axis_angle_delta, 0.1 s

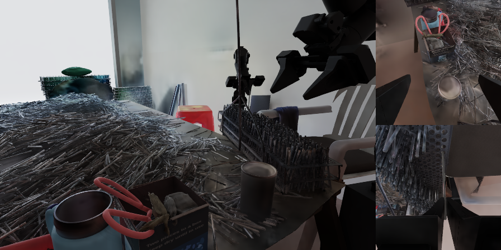R 96 -162 196, 6 68 -73, -99 10 1, 1. L 351 446 283, 75 2 -66, 2 -100 0, 86. Camera 641 804 332, -24 -93 -27, -97 25 0

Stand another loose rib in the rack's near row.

right position: 0.0 0.0 -0.4; rotation: 0.12 0.72 -0.69 0.6; gripper: 0.0
left position: 0.0 0.0 0.0; rotation: -0.07 -0.52 0.85 0.1
